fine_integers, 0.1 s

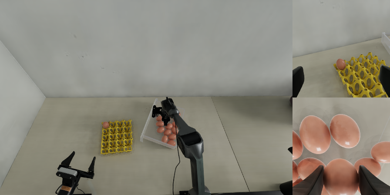R 480 -205 87, 19 -12 -97, 97 -15 21, 43. L 182 254 215, 97 -21 -12, -22 -97 -13, 99. Camera -49 -26 968, 63 -4 -78, -3 -100 3
48041,-20500,8704,22257,18965,1043,4262,18222,25419,21504,22793,-3949,20469,9874

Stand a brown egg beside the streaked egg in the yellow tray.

47407,-16377,10831,23068,19473,2770,3810,18223,25417,21517,22786,-3940,20469,9880
